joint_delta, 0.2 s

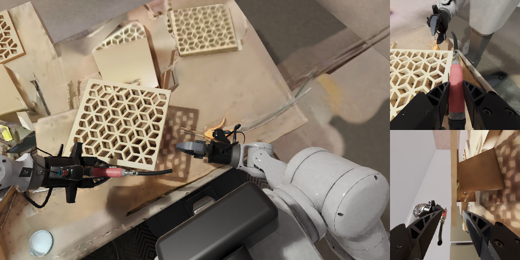R joints 38 74 -91 -127 86 37 20, 242 -27 201, 63 78 1, 1 1 -100, 45. L joints 123 29 -105 -111 -48 -21 -63, 281 192 251, -25 -56 -79, -85 52 -10, 27. Camera 114 -2 853, 24 -14 -96, -50 -87 0

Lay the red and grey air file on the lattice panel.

R500500500500500500500501 L623645392624365492461480
